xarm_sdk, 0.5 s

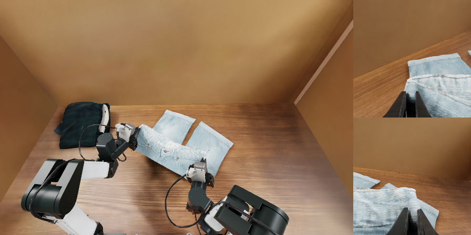R 273 -161 173, 96 -27 0, -27 -93 24, 9. L 441 139 167, 85 -50 -16, -52 -85 -12, 9. Camera -41 -67 838, 64 2 -77, 1 -100 -3
right.set_servo_cartesian([272.9, -161.1, 172.9, 89.1, -75.8, 74.9])
right.set_gripper_position(82)
left.set_servo_cartesian([440.6, 139.3, 167.4, -142.8, -78.7, -68.4])
left.set_gripper_position(82)

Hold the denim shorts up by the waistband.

right.set_servo_cartesian([267.8, -159.2, 146.7, 98.5, -76.4, 63.0])
right.set_gripper_position(0)
left.set_servo_cartesian([448.4, 136.1, 146.6, -145.6, -77.2, -69.3])
left.set_gripper_position(0)
